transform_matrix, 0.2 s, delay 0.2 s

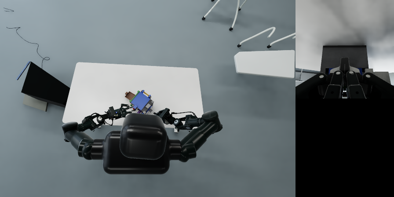R 278 -113 68, 42 57 -71, -80 60 0, 3. L 304 63 119, 39 -89 -24, -92 -40 -1, 28. Camera 10 -45 1283, 31 0 -95, 2 -100 1
right matrix: -0.425 -0.799 0.424 0.278 -0.565 0.601 0.565 -0.113 -0.707 0.001 -0.707 0.068; gripper: 0.003
left matrix: 0.090 -0.916 0.391 0.304 -0.224 -0.401 -0.888 0.063 0.970 -0.008 -0.242 0.119; gripper: 0.028

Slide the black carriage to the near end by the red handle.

right matrix: -0.425 -0.799 0.425 0.278 -0.565 0.601 0.565 -0.113 -0.707 0.000 -0.707 0.068
left matrix: 0.092 -0.919 0.383 0.295 -0.223 -0.394 -0.892 0.051 0.970 -0.003 -0.241 0.119
